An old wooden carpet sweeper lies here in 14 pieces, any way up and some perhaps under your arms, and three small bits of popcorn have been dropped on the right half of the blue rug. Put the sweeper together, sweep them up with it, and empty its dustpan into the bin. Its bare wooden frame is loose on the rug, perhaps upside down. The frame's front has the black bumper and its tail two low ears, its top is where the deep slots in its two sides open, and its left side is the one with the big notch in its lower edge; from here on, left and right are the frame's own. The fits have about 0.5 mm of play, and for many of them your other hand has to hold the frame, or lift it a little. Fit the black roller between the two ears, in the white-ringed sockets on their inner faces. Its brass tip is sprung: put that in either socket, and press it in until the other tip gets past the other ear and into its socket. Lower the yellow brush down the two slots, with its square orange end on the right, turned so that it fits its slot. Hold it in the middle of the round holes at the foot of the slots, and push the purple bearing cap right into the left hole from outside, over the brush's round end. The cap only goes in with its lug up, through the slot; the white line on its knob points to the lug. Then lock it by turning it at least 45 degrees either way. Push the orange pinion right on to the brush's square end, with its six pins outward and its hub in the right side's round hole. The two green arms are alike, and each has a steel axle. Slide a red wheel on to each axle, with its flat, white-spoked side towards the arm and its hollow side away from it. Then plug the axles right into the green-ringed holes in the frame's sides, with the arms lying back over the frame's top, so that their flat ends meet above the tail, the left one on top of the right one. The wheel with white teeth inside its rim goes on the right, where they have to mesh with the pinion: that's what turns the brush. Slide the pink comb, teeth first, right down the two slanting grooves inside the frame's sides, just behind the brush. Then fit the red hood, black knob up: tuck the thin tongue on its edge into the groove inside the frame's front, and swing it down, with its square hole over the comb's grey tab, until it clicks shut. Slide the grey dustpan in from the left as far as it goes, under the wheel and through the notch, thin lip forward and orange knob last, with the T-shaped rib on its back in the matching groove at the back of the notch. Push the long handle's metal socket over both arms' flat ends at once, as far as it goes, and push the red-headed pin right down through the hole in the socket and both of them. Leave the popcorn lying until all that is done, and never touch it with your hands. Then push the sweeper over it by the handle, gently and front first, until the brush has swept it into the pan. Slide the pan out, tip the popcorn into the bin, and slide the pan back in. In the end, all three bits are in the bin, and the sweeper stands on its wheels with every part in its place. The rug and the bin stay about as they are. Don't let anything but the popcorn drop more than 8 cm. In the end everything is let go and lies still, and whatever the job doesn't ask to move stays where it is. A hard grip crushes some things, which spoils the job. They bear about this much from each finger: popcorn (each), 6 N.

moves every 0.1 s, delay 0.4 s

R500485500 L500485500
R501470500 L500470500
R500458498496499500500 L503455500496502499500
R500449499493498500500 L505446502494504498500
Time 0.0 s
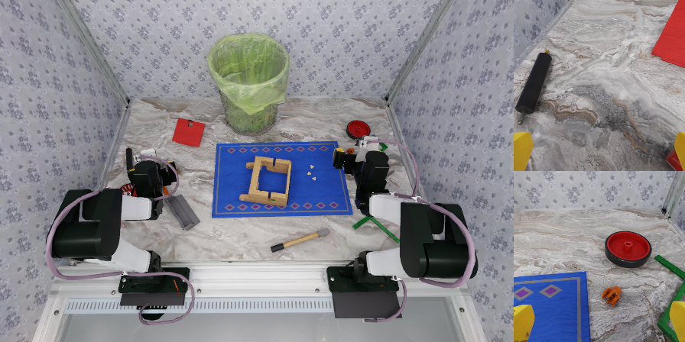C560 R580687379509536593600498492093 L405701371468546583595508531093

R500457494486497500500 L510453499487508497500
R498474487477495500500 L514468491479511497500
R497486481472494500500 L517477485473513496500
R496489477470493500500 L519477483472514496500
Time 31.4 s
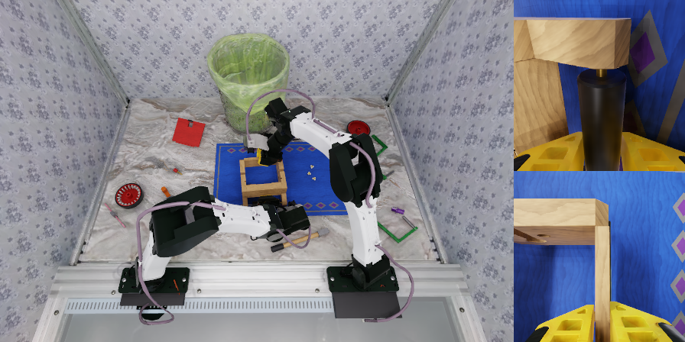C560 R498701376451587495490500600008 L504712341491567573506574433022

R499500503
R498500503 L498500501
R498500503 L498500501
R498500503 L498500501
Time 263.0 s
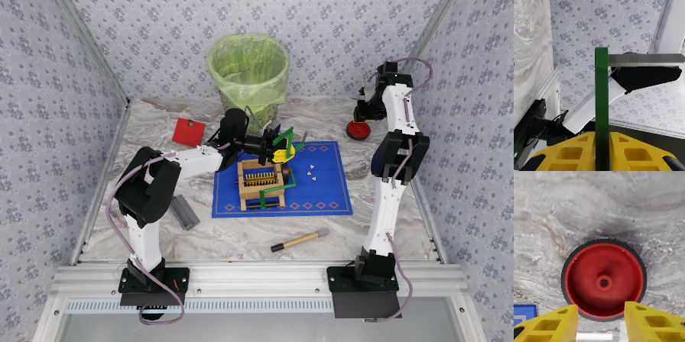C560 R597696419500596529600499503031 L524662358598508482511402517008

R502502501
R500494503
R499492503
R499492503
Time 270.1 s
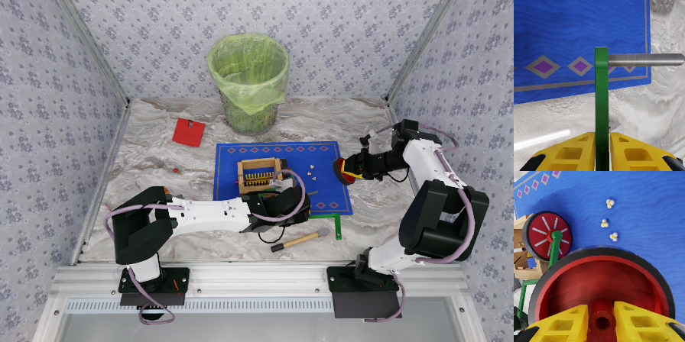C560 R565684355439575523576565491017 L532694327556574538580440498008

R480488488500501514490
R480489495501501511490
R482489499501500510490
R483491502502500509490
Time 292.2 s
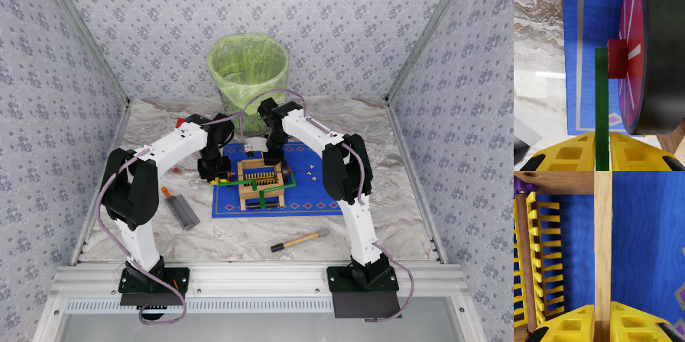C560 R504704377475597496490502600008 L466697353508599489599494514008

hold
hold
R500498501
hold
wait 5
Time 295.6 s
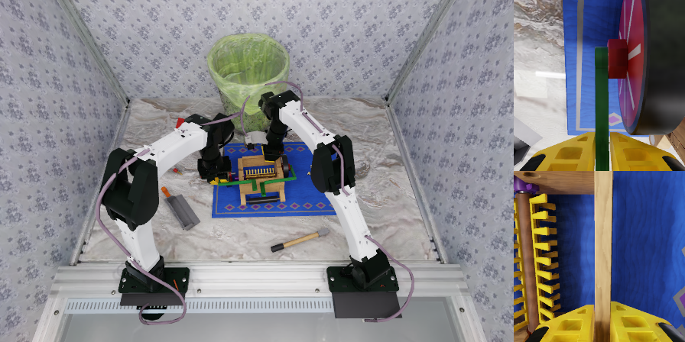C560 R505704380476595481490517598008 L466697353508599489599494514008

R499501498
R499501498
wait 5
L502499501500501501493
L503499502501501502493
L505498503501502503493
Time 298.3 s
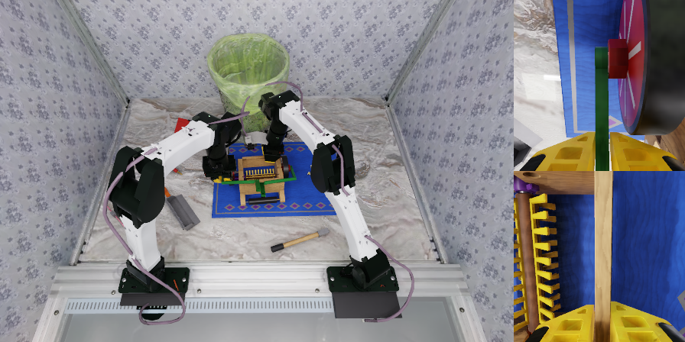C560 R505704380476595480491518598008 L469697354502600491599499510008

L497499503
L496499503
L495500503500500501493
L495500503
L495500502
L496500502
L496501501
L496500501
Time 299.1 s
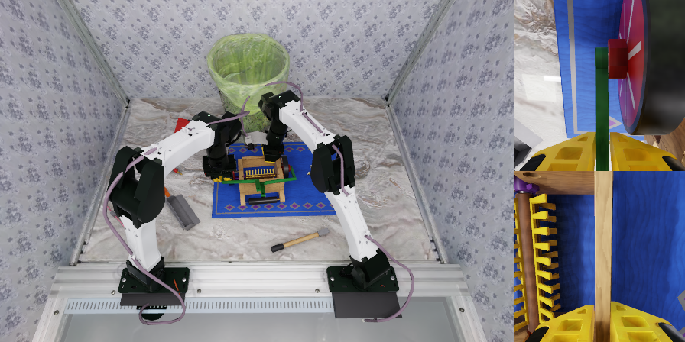C560 R505704380476595480491518598008 L469696354502600491599499510008

L497500501
L497500501
L498500501
L498500501
hold
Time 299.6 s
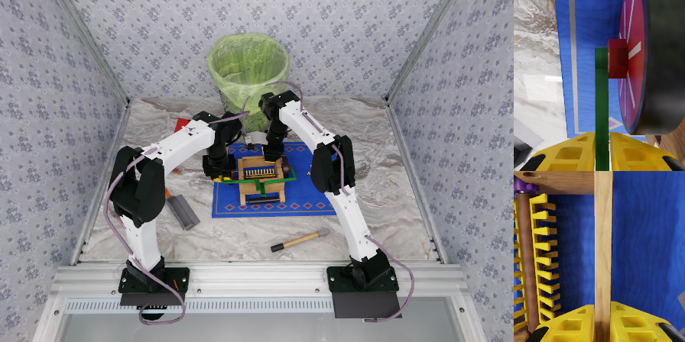C560 R505704380476595480491518598008 L468696354501600491599499510008

hold
hold
hold
L503500499
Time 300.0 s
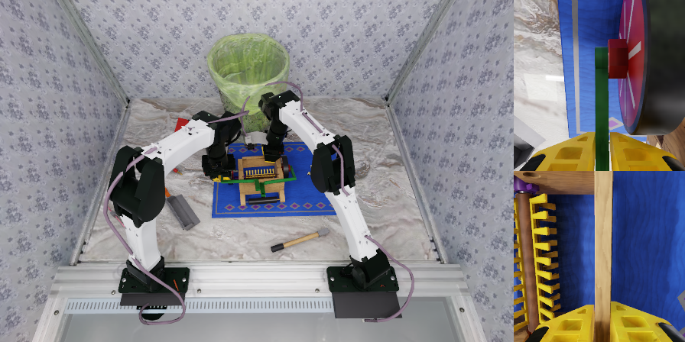C560 R505704380476595480491518598008 L468696355501600491599500510008

L505500498500501500493
L506500498
L507501498
L506501498
L507501498
L508500497
L509500497
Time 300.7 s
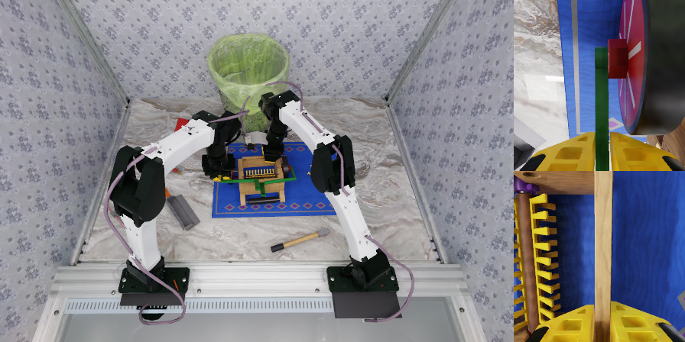C560 R505704380476595480491518598008 L468696355501600491600500510008

L508500496
L507500496
L508500496
L508500496
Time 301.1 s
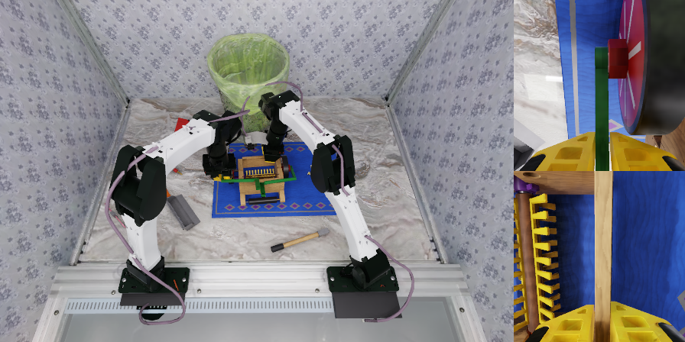C560 R505704380476595480491518598008 L468696355501600491600500510008

L508500496
L507500496
L506500497
L506500498
L505500498
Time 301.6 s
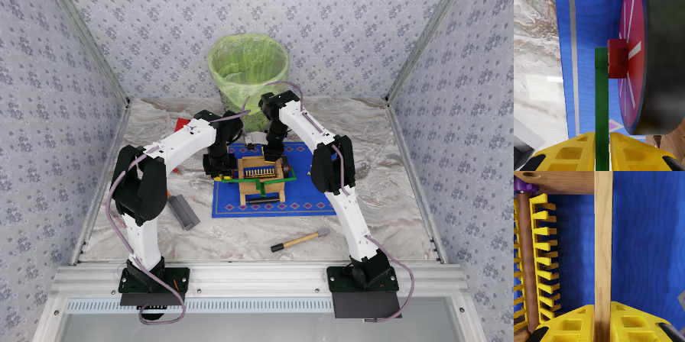C560 R505704380476595480491518598008 L469696355500600491600501510008

L505500499
L505500499
L505500499
L505500499
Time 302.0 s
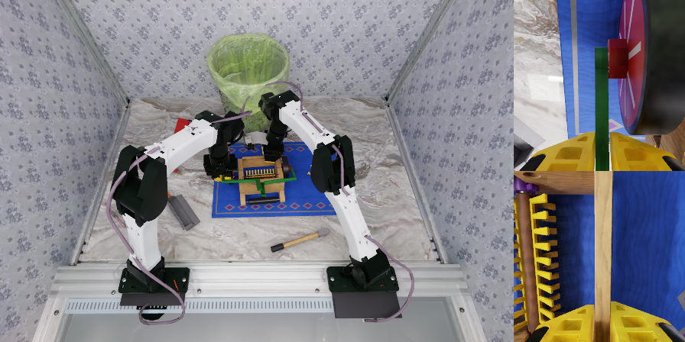C560 R505704380476595480491518598008 L469696355499600492599502511008

L504500499
L504500499
L504500499
L504500499
L504500499
L504500499
L504500499
L504500499
L504500500
L503500500
L503500500
L504500499
L504500499
L503500498
L503500498
L503500497
L503500497
L503499497
L503499497
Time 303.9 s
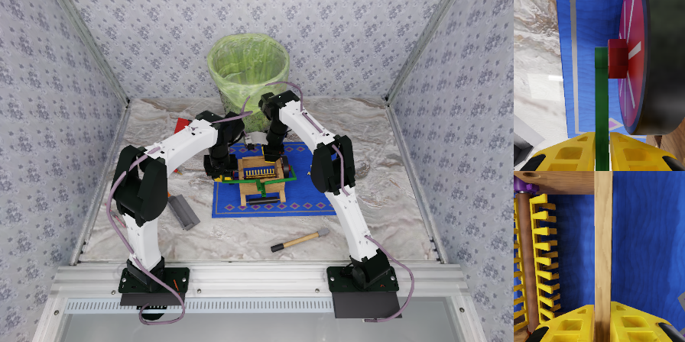C560 R505704379476595480490518598008 L469696355499600491599502510008

L503499497
L503499497
L503499497
L503499498
L503499498
L503499498
L503499498
L503499498
L503499498
L503499498
L502499498
L503499498
L502499498
L502499498
L502499497
L502499497
L502498497
L502498496
L502498496
L502498496
L502498496
L502498496
L502498496
L502498496
L502498496
L502498496
L502498496
L502498496
L502498496
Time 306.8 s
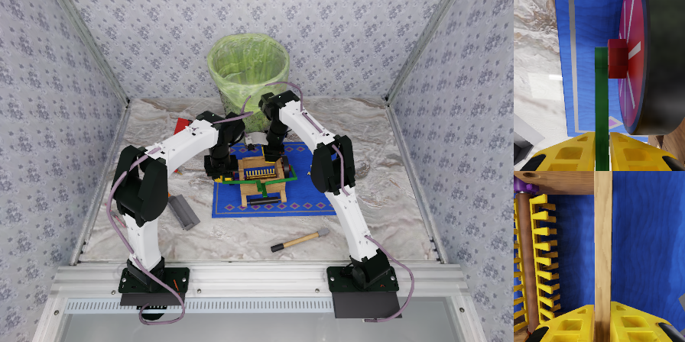C560 R505704379476595480489518598008 L469697354498600490599503510008

L502497497
L502497497
L502497498
L501497498
L501496498
L501496498
L501495498
L502495498
L501495499
L501494499
L501494499
L501494499
L501494499
L501495499
L501495499
L501495499
L501495499
L501495499
L501495499
L501495499
L501495499
L501495499
L499495500501499498494
L497496501501498498494
L496497501501497498494
L495497502501497498494
R500500502500503500493 L494498502501497498494
R500500502500503500493 L494499502501497498494
R500500502500503500493 L495498502500497498494
R499500502500504500493 L497498502
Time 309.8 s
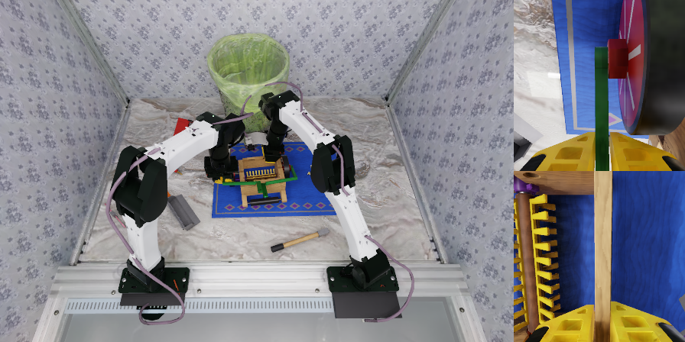C560 R505704379476595479488518598008 L469697353499599489599502510008

R499500502500504500493 L498498502
R499500502500504500493 L498498502500498499494
R499500502500504500493 L499498502
R499500502500504500493 L499498502
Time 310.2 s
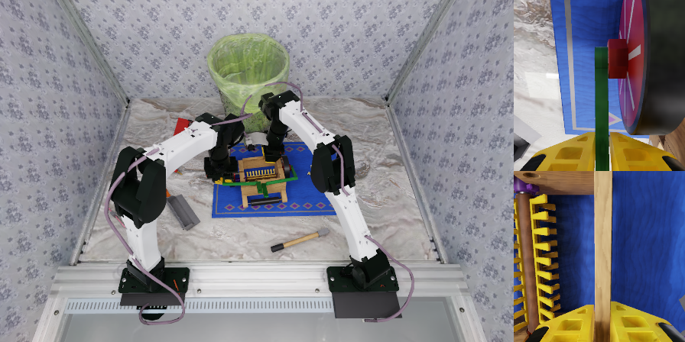C560 R505704379476595479487518598008 L470697353500599490599501510008

R499500502500504500493 L499498502
R499500502500504500493 L499498502
R499500502500504500493 L499498502
R498500502500504500493 L499498502
R498500502500504500493 L498498502
R498500502500504500493 L498498502
R499500502500504500493 L498498502
R499500502500504500493 L498498502
R499500502500504500493 L498498502
R498500502500504500493 L498498502
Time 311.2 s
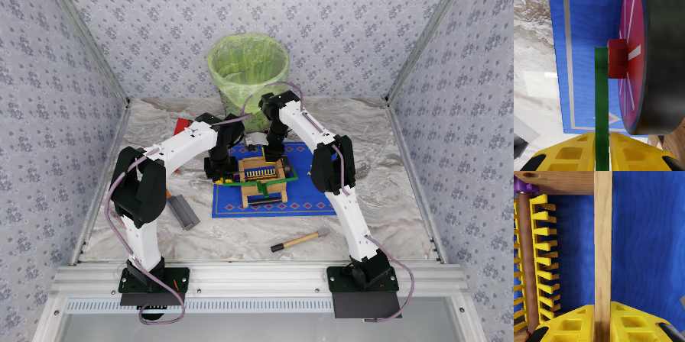C560 R505704379476595479487518597008 L470697352501599489599500511008

R498500502500504500493 L498498502
R499500502500504500493 L498498502
R499500502500504500493 L498498502
R499500502500504500493 L497498503
R498500502500504500493 L496498504501498499494
R498500502500504500493 L495497504501497499494
R498500502500504500493 L494497505502496499494
R499500502500504500493 L494497505502496500494
R499500502500504500493 L494497505502497500494
R499500503500504499493 L489497505503497503494
R499500503500504499493 L487497504503497504494
R499500503501504499493 L487497504502497504494
R499500503501504499493 L487497504502497504494
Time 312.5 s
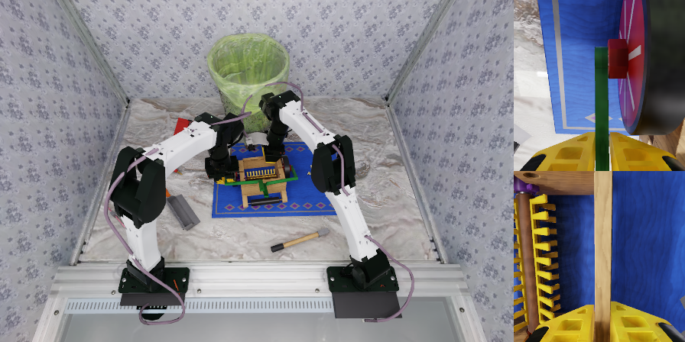C560 R505704379476595479487518597008 L472697353506599489599496512008

R500500503501504499493 L488497504502497504494
R500500503501503499493 L488497504502498504494
R500500503 L489497503502498504494
R500500503 L490497502502498504494
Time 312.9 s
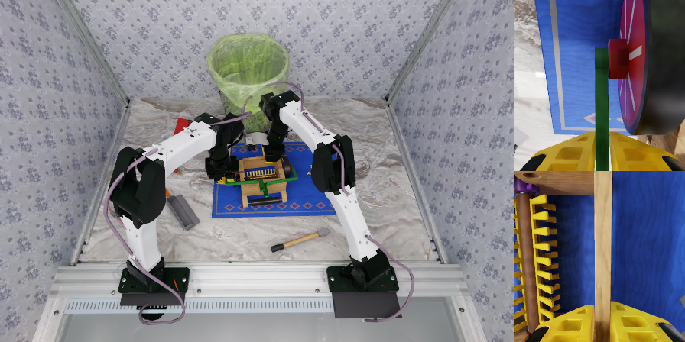C560 R505704379476595479488519597008 L472697353506599489599495513008

R500500504 L491497502502499504494
R501500504 L492497501501499504494
R501500505 L493498501501499503494
R502500505 L494498501501499503494
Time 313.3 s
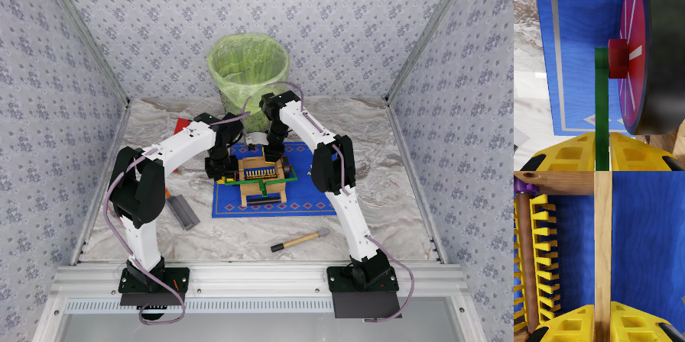C560 R505704379475595479490519598008 L471697353506599490599495513008

R502500505 L494498501
R502500505503499499493 L495499500
R502500505503499499493 L496499500
R502500504503499499493 L496499500
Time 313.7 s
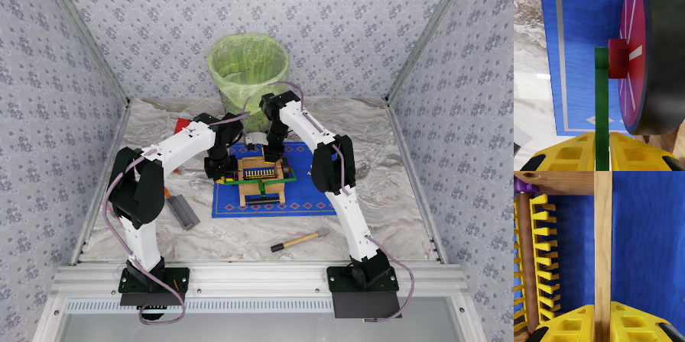C560 R505704379474594478492520598008 L471696353505599491599496513008

R502500504503499499493 L496499500
R502500504503499499493 L496499500
R502501504503499499493 L496499500
R501500504 L496499500
R501500503 L497499500
R501500503 L497499500
R502500504 L497499500
R502500503 L498499500
R502501503
R503501502
R503501502
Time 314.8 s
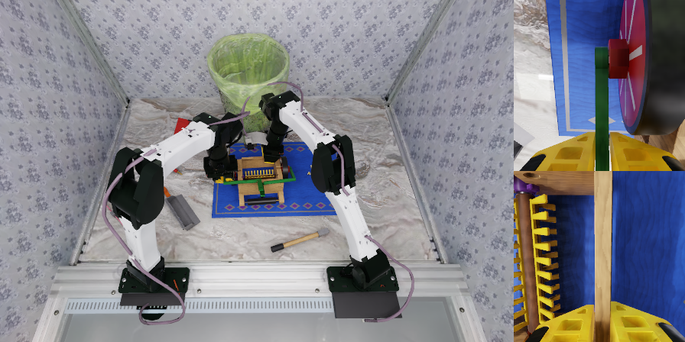C560 R504704379474594478492520598008 L470696353504600491599497513008

R503501502
R503501502
R503501502
R503501502 L500499501498501501494
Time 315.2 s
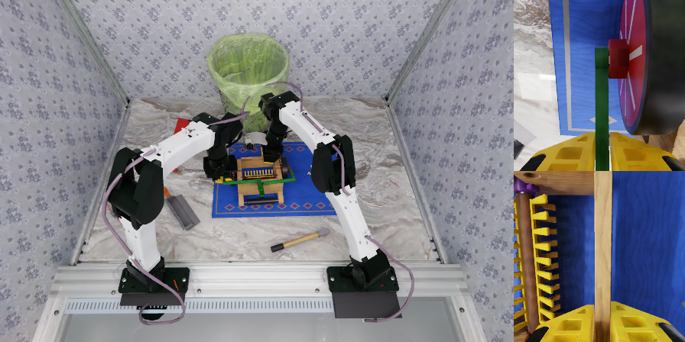C560 R504704379473594479492520598008 L470696353504600491599497513008

R503501502 L500499501497502502494
R503501502 L501498502497503503494
R507501503501499496493 L504500503496504502494
R511503503501500494493 L510503504497505500494
R514503503501500493493 L515506503497505498494
R514504502500500493493 L517508503498505498494
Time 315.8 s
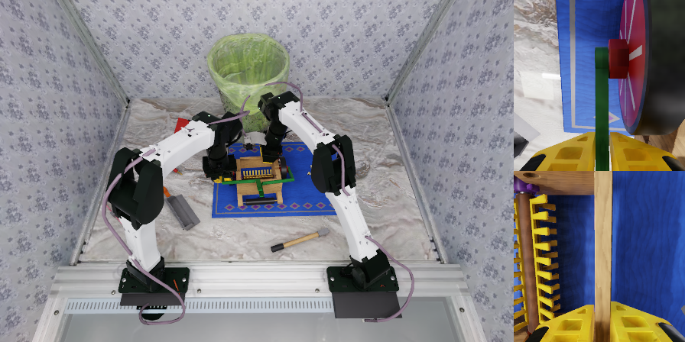C560 R502704378471593479490519598008 L469695353501600491599500513008

R514503502500500493493 L518508503498505497494
R513504501500500493493 L519508503498505497494
R512506499498501494493 L519509501498505497494
R510508497497501495493 L519509500498505498494
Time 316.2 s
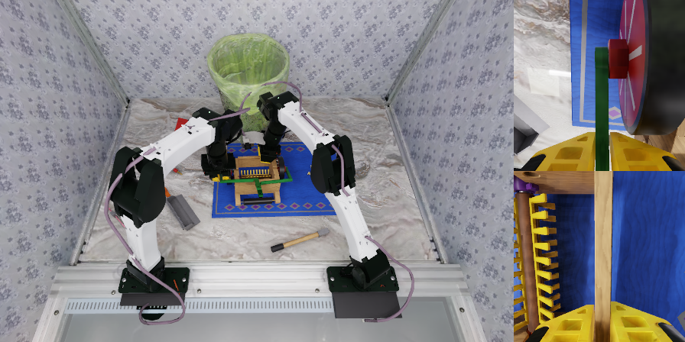C560 R501703379469593479489518598008 L468693353498599489599503513008

R509507497497501496493 L519509500498504498494
R507505498498501497493 L518507501498504497494
R505504499 L516507501498504497494
R503503500 L516506501499504497494
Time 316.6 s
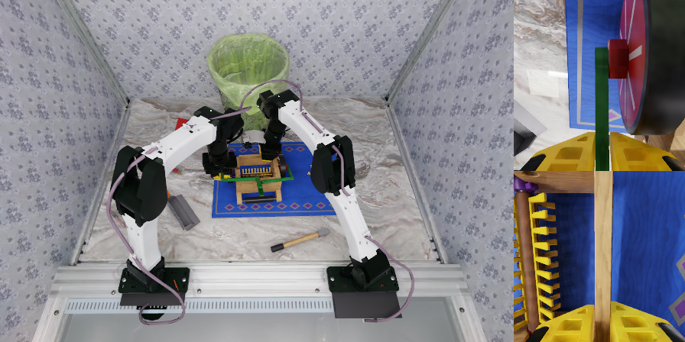C560 R502702380472594482489516598008 L469693354498599489599503513008

R501503500 L515506501498504497494
R501502500 L515506501498504497494
R500502500 L514507501498504497494
R499502499 L512506500499504497494
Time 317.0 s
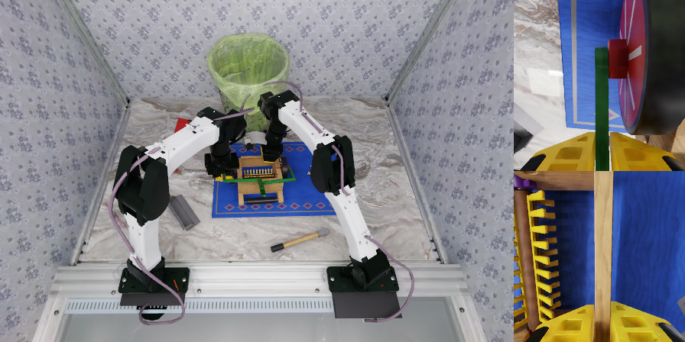C560 R504703379475595480490518598008 L470694354498599489599503513008

R498502499 L511506500499503497494
R498502499 L510506500499503497494
R498502499 L509506500499503497494
R498502499 L509506500500503497494
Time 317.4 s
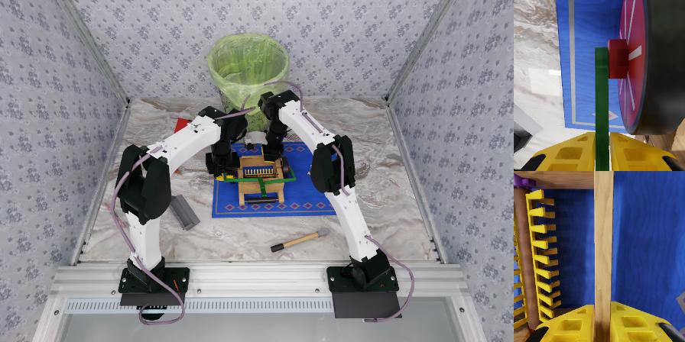C560 R504703379476595480491518598008 L471694354498599488599504513008

R498501499 L509505500500503497494
R497501499 L508505500500503497494
R496501499 L507504500500502497494
R493500499499500505493 L503501499
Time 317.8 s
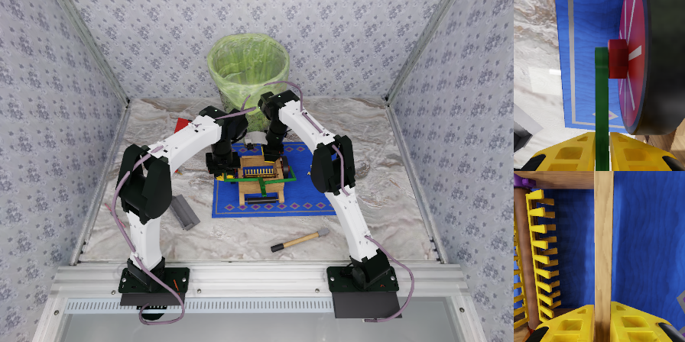C560 R505704379476595480491518598008 L471694354497599488599504512008

R490500499498500506493
R490500499499500506493
R490500499499500506493
R490500499499500506493 L499500500500498498494
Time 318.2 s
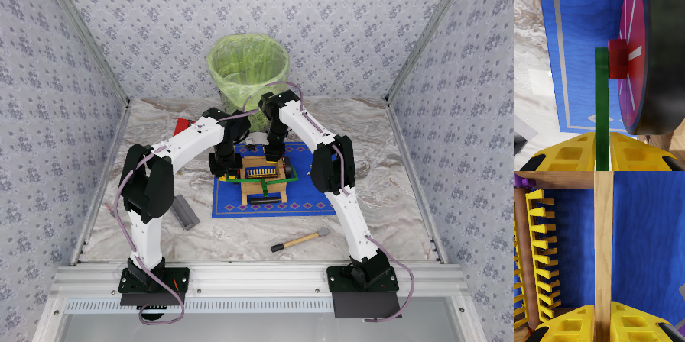C560 R507704379480596481491518598008 L473695355498599488599503510008

R490500499499500506493 L497500501500497498494
R490500499499500506493 L496500500500497498494
R490500499498500506493 L494500500500497499494
R490500499498500506493 L493500499500496499494
R490500499499500506493 L493500499501496499494
R489500498498500507493 L495499498501497500494
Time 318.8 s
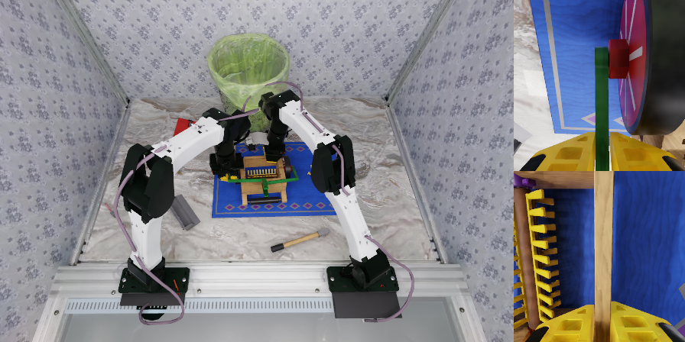C560 R507704379480596481491518598008 L474696355501599488600500510008

R487499498498500507493 L497497496
R487499498498500507493 L496497497501498501494
R487499498498500507493 L496497497502497501494
R487499499498500507493 L496497497502497501494
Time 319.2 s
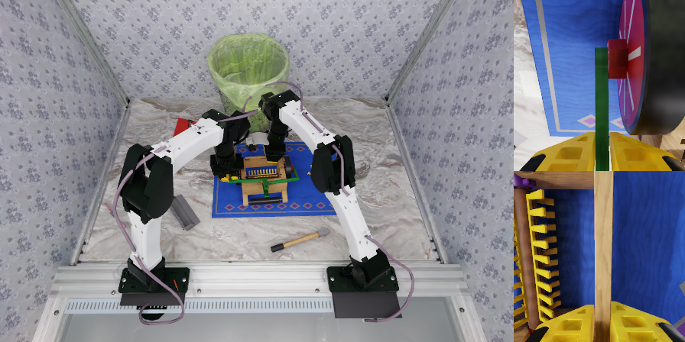C560 R507704379481596481491518598008 L475696355504599489599497510008

R487499499498500507493 L496497497501497501494
R487499499498500507493 L496497497501497501494
R487499498498500507493 L496497497501497501494
R487499498498500507493 L496497498
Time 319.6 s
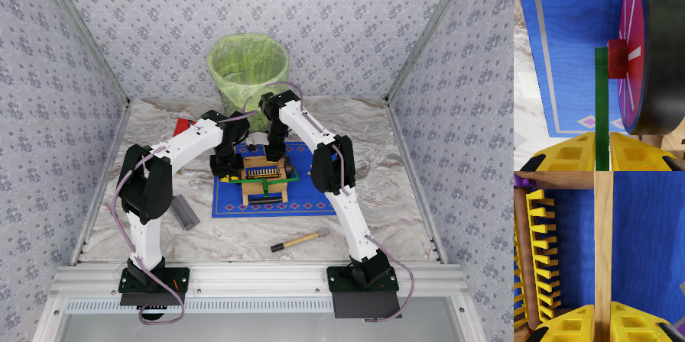C560 R507704379481596481491518598008 L475697355504599489599497510008

R487499498498500507493 L496496498
R487499498498500507493 L496496498
R488499498498500507493 L496496498
R487499498498500507493 L496496498
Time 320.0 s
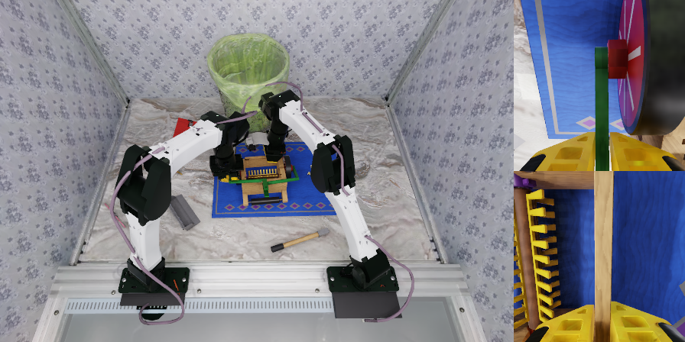C560 R507704379481596481491518598008 L475697355505599491599496511008

R487499498498500507493 L496497498
R487499499498500507493 L496497498
R487499499498501507493 L496497499
R487499499498501507493 L496497499
R487499499498501507493 L496497499
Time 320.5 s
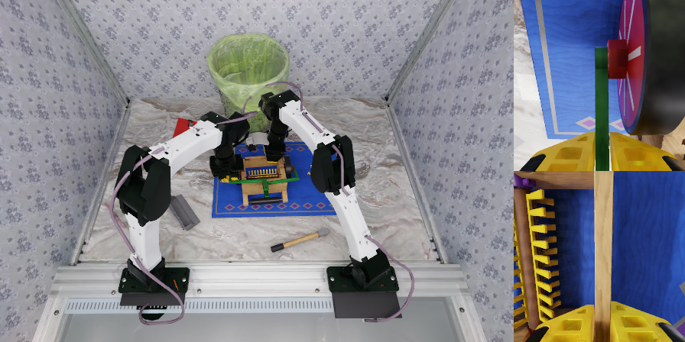C560 R507704379481596481491518598008 L475697354505599491599496511008

R489499499499501507493 L497498499501500502494
R490499499499501506493 L498498498
R491499499499501505493 L499499498503500502494
R492499500499501505493 L498500499504500502494
R493499500499501504493 L499500500505501502494
R494499500499501503493 L499501500505502503494
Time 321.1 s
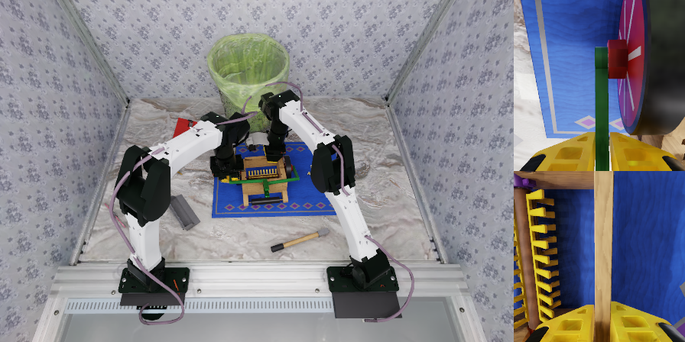C560 R507704379481596481490517598008 L475697354505599491599496512008

R495499500499502503493 L500501500506502503494
R497499501499502502493 L500502501506503503494
R496499501 L500501502505503502494
R496499503500502502493 L499501503504503502494
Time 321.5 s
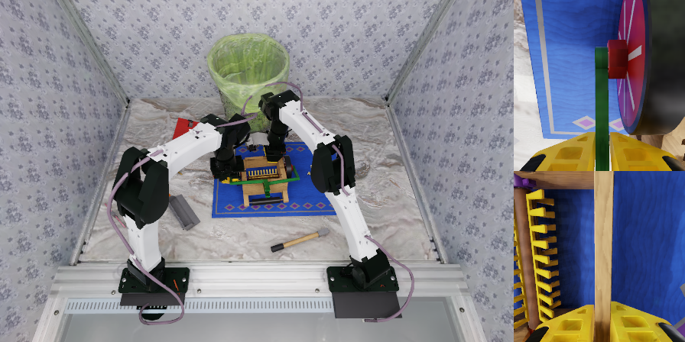C560 R507704379481596481489517598008 L475697354505600494599496514008

R495499503500502502493 L499501503503503502494
R495499503500502502493 L499500503503503503494
R496499503500502503493 L499500503503503503494
R496499503501502503493 L499500503503503502494
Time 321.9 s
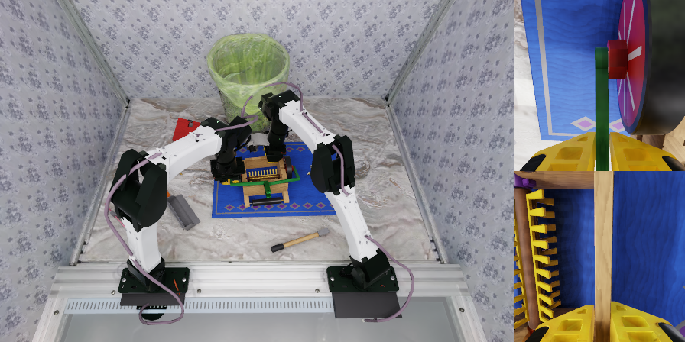C560 R508704379482596480489518598008 L476697353505600496599496514008

R495499503501502503493 L499501503502502502494
R495499503501502503493 L499501503
R495499503501502503493 L499500503
R496499503501502503493 L499500503
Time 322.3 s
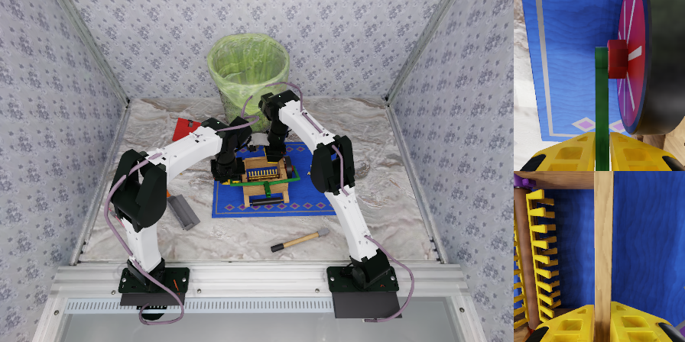C560 R508704379482596480489519598008 L476697353504600497599497513008

R495499503501502503493 L500500503
R495499503501502503493 L500500503
R496499503501502503493 L500500502
R496499503501502503493 L500500502
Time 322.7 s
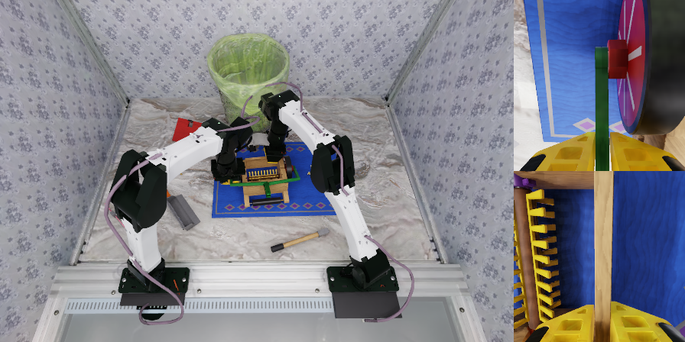C560 R508704379482596480489519598008 L476697353503600498599498513008

R496499503501502503493 L501500502
R495499503501502503493 L501500502
R495499503501502503493 L501500501500500500507
R496499503501502503493 L501500500
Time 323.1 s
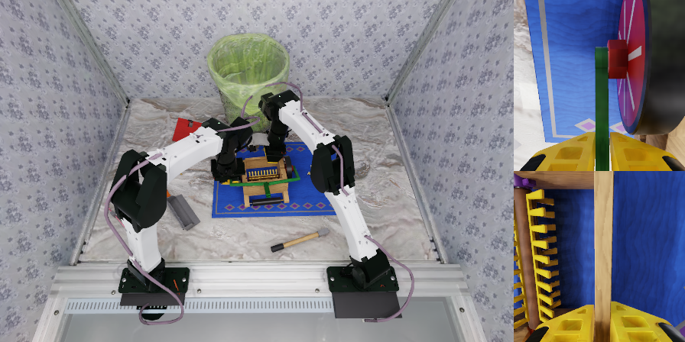C560 R508704379482596480489519598008 L475697353502600498599498512008

R496499503501502503493 L501500500500500500515
R495499503501502503493 L501500500500500500514
R495499503501502503493 L502501500500500499509
R496499503501502503493 L502508499
R495499503501502503493 L502511498497500500500
R495499503501502503493 L502511498497500500500
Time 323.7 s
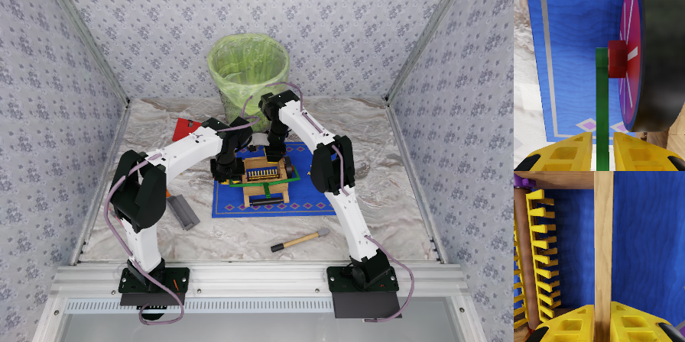C560 R508704379482596480489519598008 L475696353502600500599498512017

R495499503501502503493 L502511498497500500500
R495499503501502503493 L502511498497500500500
R496499503501502503493 L502510498497500500500
R495499503501502503493 L502508498
R495499503501502503493 L501501498
R495499503501502503493 L501493499
R494499500503501503493 L499478500
